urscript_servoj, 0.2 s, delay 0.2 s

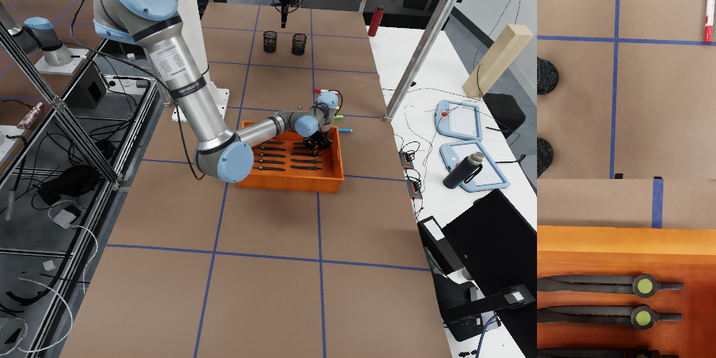R joints 47 -57 77 -75 121 -39, 589 -304 25, 0 -1 -100, 100 1 0, 20. L joints -52 -106 -131 -66 -124 -51, 406 352 276, 0 -1 -100, -1 -100 1, 30. Camera 394 -1140 1009, -1 56 -83, 100 6 3
servoj([0.8258, -1.0030, 1.3405, -1.3089, 2.1082, -0.6833]) # right
rq_move(197) # right
servoj([-0.9028, -1.8565, -2.2839, -1.1505, -2.1582, -0.8877]) # left
rq_move(167) # left

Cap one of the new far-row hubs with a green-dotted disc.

servoj([0.8616, -1.0109, 1.4501, -1.4288, 2.1281, -0.7182]) # right
rq_move(167) # right
